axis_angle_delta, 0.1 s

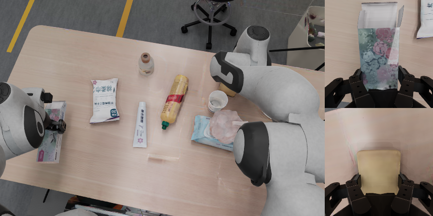R 679 -204 18, 0 0 -100, -24 -97 0, 61. L 315 426 117, 0 0 -100, 18 -98 0, 58. Camera 148 -2 1010, 34 6 -94, 18 -98 0

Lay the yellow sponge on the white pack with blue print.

right position: -0.3 -0.1 0.2; rotation: -0.27 0.96 -0.03 0.2; gripper: 6.1
left position: 0.9 3.1 -3.2; rotation: 0.18 -0.18 -0.97 2.5; gripper: 5.8
